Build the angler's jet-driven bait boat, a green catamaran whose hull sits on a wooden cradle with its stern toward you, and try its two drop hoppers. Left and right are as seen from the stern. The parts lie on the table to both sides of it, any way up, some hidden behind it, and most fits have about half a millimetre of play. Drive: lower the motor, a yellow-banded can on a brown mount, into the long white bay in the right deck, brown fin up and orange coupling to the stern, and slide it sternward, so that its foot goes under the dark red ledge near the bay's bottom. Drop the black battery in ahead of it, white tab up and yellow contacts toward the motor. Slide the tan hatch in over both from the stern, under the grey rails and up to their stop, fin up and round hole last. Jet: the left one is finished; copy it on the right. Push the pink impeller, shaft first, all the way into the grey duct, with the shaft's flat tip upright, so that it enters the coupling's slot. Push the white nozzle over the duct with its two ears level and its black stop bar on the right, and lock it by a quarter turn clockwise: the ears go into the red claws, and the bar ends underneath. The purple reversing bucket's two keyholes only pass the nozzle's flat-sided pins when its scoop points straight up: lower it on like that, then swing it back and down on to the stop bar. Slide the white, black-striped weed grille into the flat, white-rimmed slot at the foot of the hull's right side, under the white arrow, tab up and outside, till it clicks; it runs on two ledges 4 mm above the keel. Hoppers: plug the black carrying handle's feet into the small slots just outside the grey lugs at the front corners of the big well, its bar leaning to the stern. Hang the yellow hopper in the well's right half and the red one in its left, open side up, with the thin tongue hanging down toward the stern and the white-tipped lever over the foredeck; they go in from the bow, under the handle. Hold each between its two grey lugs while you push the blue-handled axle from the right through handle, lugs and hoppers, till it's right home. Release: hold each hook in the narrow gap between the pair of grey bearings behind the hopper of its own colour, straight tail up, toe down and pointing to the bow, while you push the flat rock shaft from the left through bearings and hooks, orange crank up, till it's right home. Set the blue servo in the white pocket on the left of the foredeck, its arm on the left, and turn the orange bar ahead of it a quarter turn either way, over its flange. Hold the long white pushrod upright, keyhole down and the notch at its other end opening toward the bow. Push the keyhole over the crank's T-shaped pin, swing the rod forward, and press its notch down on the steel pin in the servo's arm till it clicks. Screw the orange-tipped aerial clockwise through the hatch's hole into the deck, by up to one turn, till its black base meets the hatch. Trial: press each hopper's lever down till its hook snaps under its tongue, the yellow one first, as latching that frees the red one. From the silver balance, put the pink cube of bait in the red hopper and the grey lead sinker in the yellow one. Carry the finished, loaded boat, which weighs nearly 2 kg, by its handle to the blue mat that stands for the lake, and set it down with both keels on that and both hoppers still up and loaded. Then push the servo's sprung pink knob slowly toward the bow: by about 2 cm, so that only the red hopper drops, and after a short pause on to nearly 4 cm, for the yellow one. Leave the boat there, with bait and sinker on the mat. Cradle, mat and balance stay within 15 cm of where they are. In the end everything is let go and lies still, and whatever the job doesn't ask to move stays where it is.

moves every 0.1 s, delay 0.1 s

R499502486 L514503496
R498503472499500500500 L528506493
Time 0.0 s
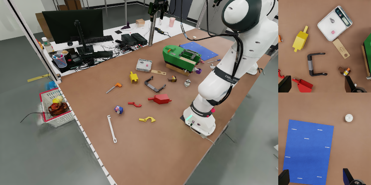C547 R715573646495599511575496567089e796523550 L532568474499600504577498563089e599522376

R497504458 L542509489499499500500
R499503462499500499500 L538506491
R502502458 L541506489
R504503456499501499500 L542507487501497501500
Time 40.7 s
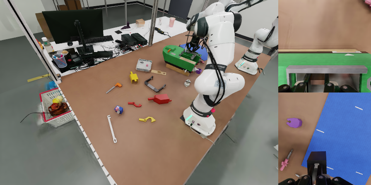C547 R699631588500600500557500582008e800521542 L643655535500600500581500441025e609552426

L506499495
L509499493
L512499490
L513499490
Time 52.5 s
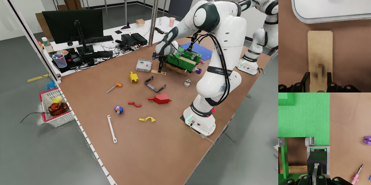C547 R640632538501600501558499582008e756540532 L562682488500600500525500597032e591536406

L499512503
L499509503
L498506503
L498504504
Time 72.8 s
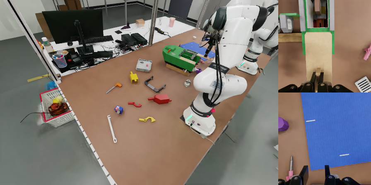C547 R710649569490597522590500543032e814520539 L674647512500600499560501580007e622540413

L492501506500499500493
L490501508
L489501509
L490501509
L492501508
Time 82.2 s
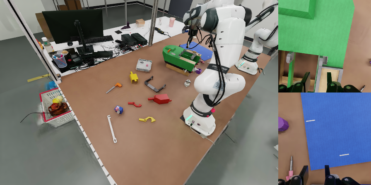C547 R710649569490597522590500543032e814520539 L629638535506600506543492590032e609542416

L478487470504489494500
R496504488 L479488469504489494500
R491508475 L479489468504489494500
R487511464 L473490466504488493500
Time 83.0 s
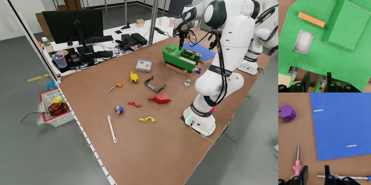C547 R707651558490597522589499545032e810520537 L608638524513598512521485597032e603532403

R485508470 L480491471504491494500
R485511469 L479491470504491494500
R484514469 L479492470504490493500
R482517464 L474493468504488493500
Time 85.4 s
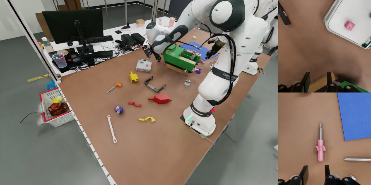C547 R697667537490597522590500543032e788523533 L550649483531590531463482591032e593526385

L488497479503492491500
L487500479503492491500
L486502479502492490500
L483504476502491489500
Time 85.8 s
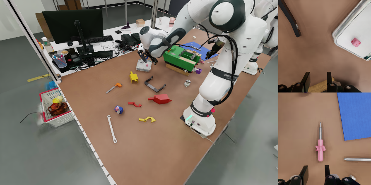C547 R697667537490597522590500543032e788523533 L542651475534588534454484587032e590526384

L488501483503492491500
L486502483503492490500
L486503484503491490500
L482505481503490489500
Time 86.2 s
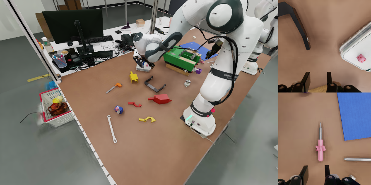C547 R697667537490597522590500543032e789523533 L535656467538585536446488584032e586527384

L486502487503492491500
L486505486503492490500
L487507485503491489500
L486509484503491489500
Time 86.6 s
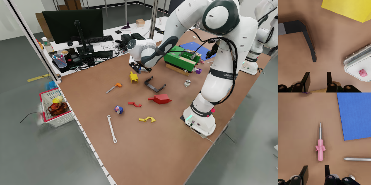C547 R697666537490597522590500543032e789523533 L529660458541583539439493579032e581529385

L489506488503492490500
L494507491503494492500
L499505496503495494500
L502504498504496495500
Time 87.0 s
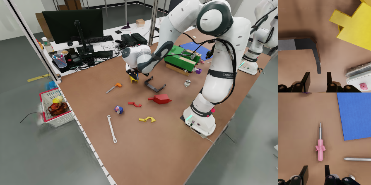C547 R697666537490597522590500543032e789523533 L525666451544580541433499574032e575532386

L504502500504497496500
L504500501504497496500
L504497501504497496500
L504496502504497497500
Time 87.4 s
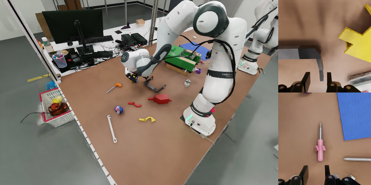C547 R697666537490597522590500543032e789523533 L524671448545579542432500573032e572534387

L504495503504497497500
L504495503504497497500
L504495503504498497500
L505493504504498497500
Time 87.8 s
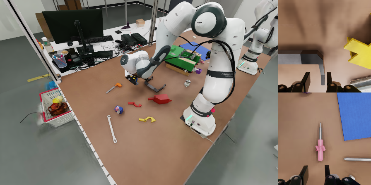C547 R697666537490597522590500544032e789523533 L524673446546578542431501572032e571535387

L505491506504498498500
L504488508504498498500
L504487509504498498500
L504487509504498498500
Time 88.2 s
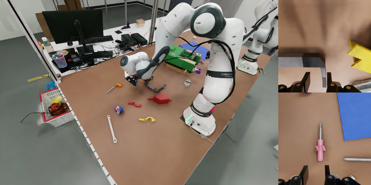C547 R697666537490597522590500544032e789523533 L524674445546578542431502572032e570535387

L504487509504498498500
L504488507503498499500
L503490505
L503493503
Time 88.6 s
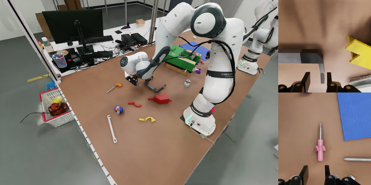C547 R697666537490597522590500544032e789523533 L524673447547576545430501571032e570535387

L503496501
L504498499
L503500498
L503501498
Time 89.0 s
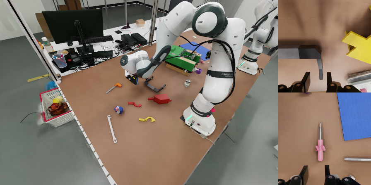C547 R697666537490597522590500544032e789523533 L525671448546576546430500571032e572535387

L501501498
hold
hold
hold
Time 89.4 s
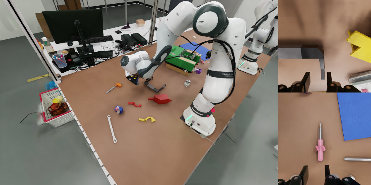C547 R697666537490597521590500544032e789523533 L525671447546576546430500571032e572534386

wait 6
R500512502500501502500
R500524505499501503500
R499534507499501504500
R499537507498501505500
R498534504498501504500
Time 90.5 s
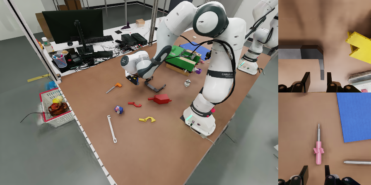C547 R697671539489597522590501543032e785524534 L525671447546576546430500571032e572534386

R497529501498501504500
R496523499498501503500
R494518498499501503500
R493514498499501503500
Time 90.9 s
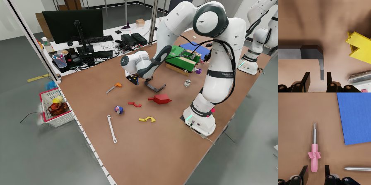C547 R698679541488597521590503543032e778526535 L525671447546576546430500571032e572534386

R492512498499501503500
R493512497499501503500
R493513497
R493512497
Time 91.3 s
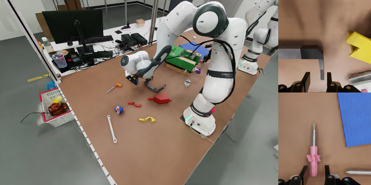C547 R697682542487597521590503542032e775528535 L525671447546576546430500571032e572534386

R494510495
R494507494
R495505493
R495503493
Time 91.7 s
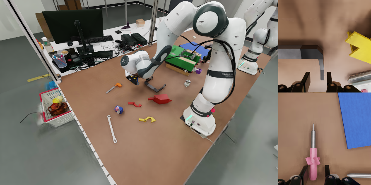C547 R697684542487597521591503542032e773529535 L525671447546576546429500571032e572534386

R495503493
R496503494
R497503495
R498503497
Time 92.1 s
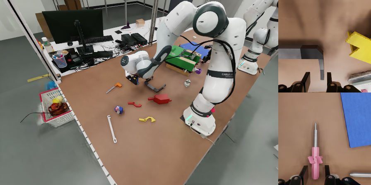C547 R696684541486597520591505542032e772529535 L525671447546576546429500571032e572534386

R499501498
R499500500
hold
hold
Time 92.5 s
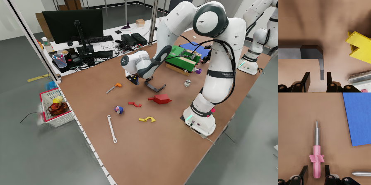C547 R696685541485597520591505542032e771529535 L525671447546576546429500571032e572534387

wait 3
R501500500500499500468
R501500500500499500468
R501484500500499500471
R501469499500499500481
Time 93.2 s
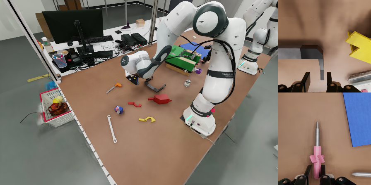C547 R696685541485597520590505542015e772529535 L525671447546576546429500571032e572534387

R503453486501494500488
R509441474503489500488
R515446463504486500488
R520456459504486500490
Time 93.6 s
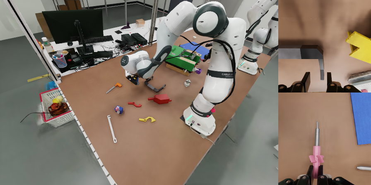C547 R693675536482596519588507548012e779526534 L525671447546576546429500571032e572534387

R523467458504487499490
R521480471503491498490
R518485470504491498490
R515488468504490499490
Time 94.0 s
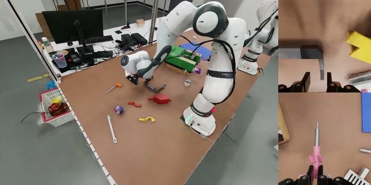C547 R695666523477595520581507558012e790522531 L525671447546576546429500571032e572534387

R513488461505489499490
R511490470504491499490
R507492470505490499490
R503494468506489500490
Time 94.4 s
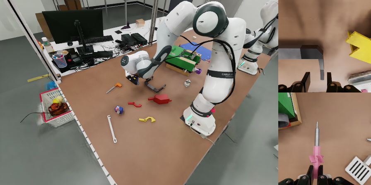C547 R698664511475595519574506567012e793522529 L525671447546576546429500571032e572534387

R500496464507488500490
R499497471506491500490
R491505482506492500490
R484510492506492500490
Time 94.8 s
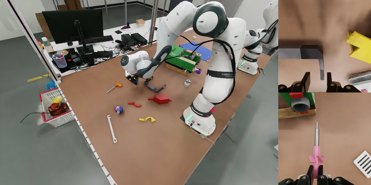C547 R698662501471594520565504576012e792522527 L525671447546576546429500571032e572534387

R480514498505492500490
R482513499504494499490
R484510503503497499490
R485506506
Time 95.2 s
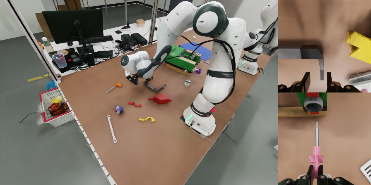C547 R694665499469593521559501581012e787524526 L525671447546576546429500571032e572534386

R487503508
R488501509
R489500509
R489500508
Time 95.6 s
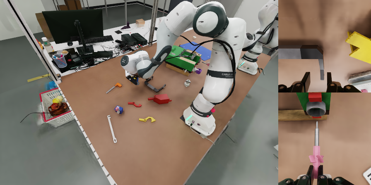C547 R691666501469593522559501581012e784525526 L525671447546576546429500571032e572534386

R490501508
R493501506
R495501505
R497501503
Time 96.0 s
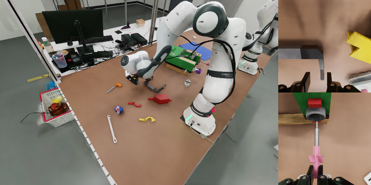C547 R689666502469592522560501580012e783525526 L525671447546576546429500571032e572534386

R497500503
R498500503
R498500503
R498501503
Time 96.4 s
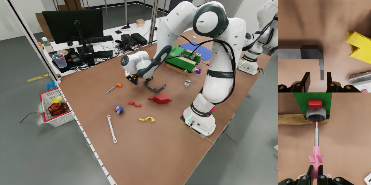C547 R688666502469592522559500581012e783525526 L525671447546576546429500571032e572534386

R499501502
hold
hold
hold
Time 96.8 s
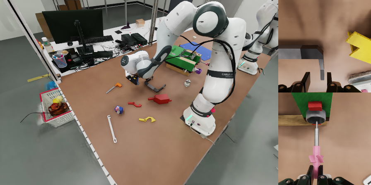C547 R688666503469593522558500581012e782525527 L525671447546576546429500571032e572534386

hold
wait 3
R496499503
R492500506
R490500507
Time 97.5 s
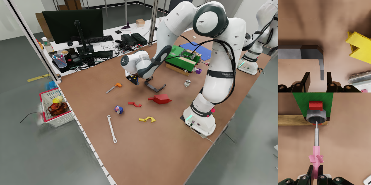C547 R688666503469592523558500581012e782525527 L525671447546576546429500571032e572534386

R489501507
R490502506
R490502506
R490502507
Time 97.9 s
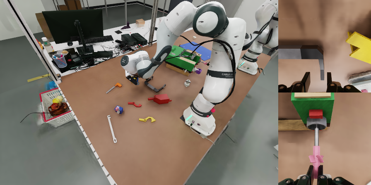C547 R685666505469592523559500581012e781526527 L525671447546576546429500571032e572534386

R489501508
R492501506
R492501506
R493501505
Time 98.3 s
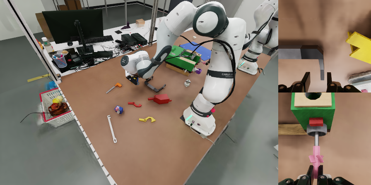C547 R682666507469592523559499581012e779526528 L525671447546576546429500571032e572534386

R492501506
R493502505
R493502505
R493502505
